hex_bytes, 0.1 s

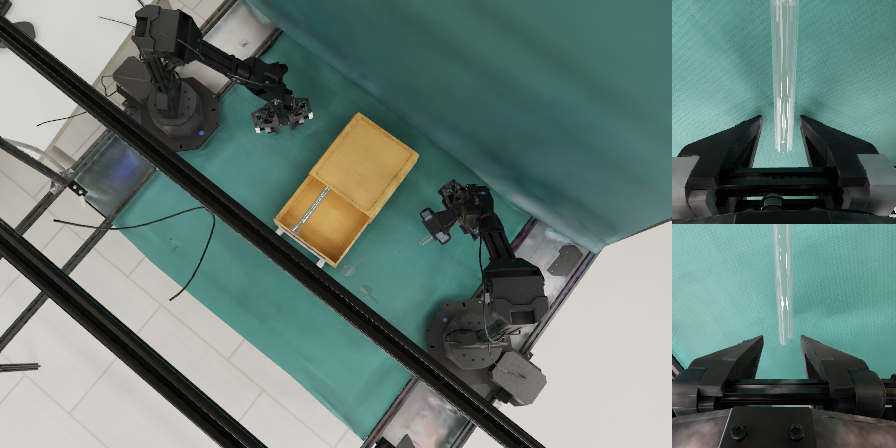R 314 1463 334, 0 100 -2, -56 1 83, 36. L -134 1496 589, 0 100 -1, 96 0 28, 35. Camera 1509, 0 98 21, 100 0 0

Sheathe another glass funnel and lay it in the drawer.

80080080080080080075D7FF8048067F48007FAFFF
